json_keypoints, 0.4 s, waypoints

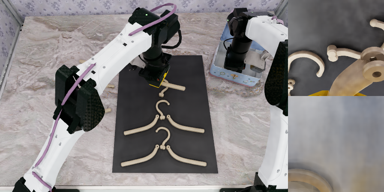R 449 -319 16, 0 -15 -99, -96 29 -4, 20. L 361 -38 86, -11 -18 -98, 88 -48 -1, 12. Camera 1 -1 704, 44 2 -90, 0 -100 -2
{"right": {"points": [449.0, -301.2, 134.4, 468.4, -324.7, 16.6, 430.0, -313.0, 14.8]}, "left": {"points": [374.4, -16.6, 203.4, 375.2, -45.3, 85.8, 347.4, -30.0, 86.2]}}

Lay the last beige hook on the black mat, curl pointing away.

{"right": {"points": [449.2, -301.2, 134.4, 468.9, -324.8, 16.6, 430.2, -313.1, 14.8]}, "left": {"points": [352.7, -42.3, 193.2, 354.2, -73.3, 76.9, 336.2, -64.7, 76.1]}}
